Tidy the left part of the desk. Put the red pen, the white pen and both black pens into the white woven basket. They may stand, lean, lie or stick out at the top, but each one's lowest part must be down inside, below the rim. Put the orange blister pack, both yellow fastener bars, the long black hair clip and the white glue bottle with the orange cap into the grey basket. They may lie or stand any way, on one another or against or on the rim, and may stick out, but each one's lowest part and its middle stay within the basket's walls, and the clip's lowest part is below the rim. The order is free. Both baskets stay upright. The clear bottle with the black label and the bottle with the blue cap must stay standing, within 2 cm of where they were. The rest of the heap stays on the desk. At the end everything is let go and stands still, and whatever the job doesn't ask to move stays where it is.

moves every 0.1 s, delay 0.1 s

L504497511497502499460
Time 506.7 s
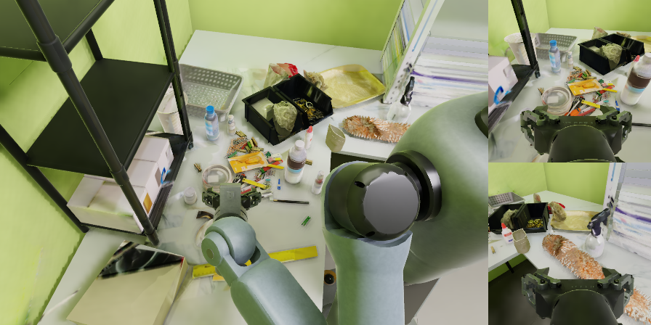C552 R648685426454558568584503554103e692638285 L493687378498561579600501502099e537645244

L509495522494503498460
L514488532494505499460e381442484
L519493528491506499474
L520497528489506499486e373421529
L514498518493505500494e423451530
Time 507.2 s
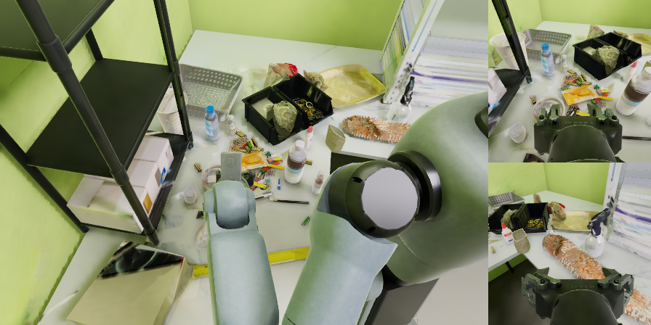C552 R648685426454558568584503554103e692638285 L498683392504569572600497497051e502629247

L512496518494504501500
L515494524493502499500
L517489531494503501500
L511494520496502501500e464472544
L511493520496502501500e468465548
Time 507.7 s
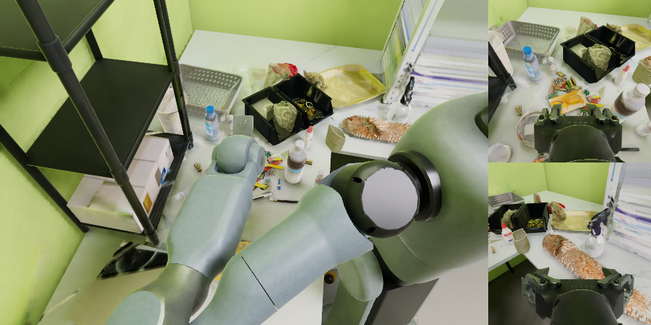C552 R648685426454558568584503554103e692638285 L506679404508577564600496492050e469607274

L515494523493501500500
L518490530494502501500
L510494520497501501500
L511496518497500501500
L519496522495500501500
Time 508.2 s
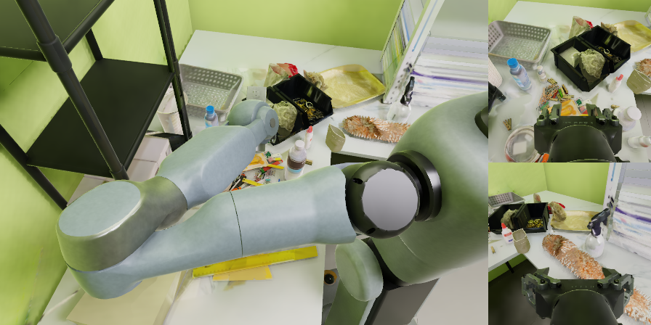C552 R648685426454558568584503554103e692638285 L513677414509582557600495492050e459590299

L523494528495502502500
L514497518496501501500
L515500516497500501500e509471544
L523503517496500501500e514468555
L527502521496501502500
